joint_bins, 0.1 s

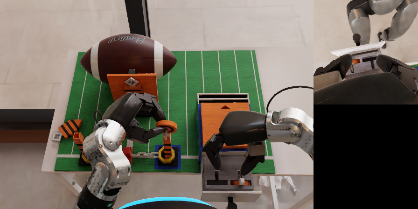R joints -42 -65 51 16 6 -47 33, 224 -128 131, -53 15 -84, 25 97 2, 39, tips -14 60 130, -15 107 127, -48 44 59. L joints -28 8 -23 -26 54 61 -50, 300 11 179, -11 -76 -64, 99 -14 0, 9, tips 6 79 121, 8 95 127, 47 44 55. Camera 3 -6 757, 52 3 -85, -3 -100 -5

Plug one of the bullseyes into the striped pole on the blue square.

136 124 121 120 106 127 111 98 128 128 128 128 128 128 128 128 128 129 128 128 128 127 127 128 0 128 128 128 128 128 128 128 128 128
